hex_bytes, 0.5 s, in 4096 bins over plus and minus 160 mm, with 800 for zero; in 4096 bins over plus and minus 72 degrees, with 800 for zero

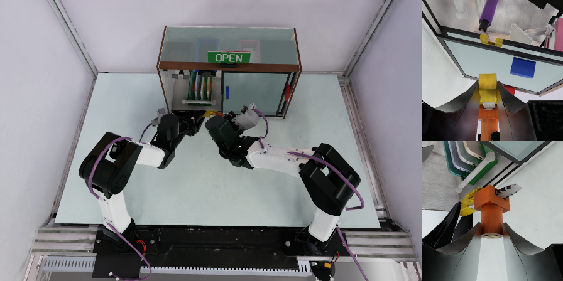R 13 809 546, 1 41 91, 67 67 -31, 23. L -50 828 602, 40 23 89, 1 -97 25, 18. Camera 955, -2 86 51, 100 2 0

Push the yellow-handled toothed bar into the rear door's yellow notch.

84784D7EA800800800FFF8458007E98097E2800FFF
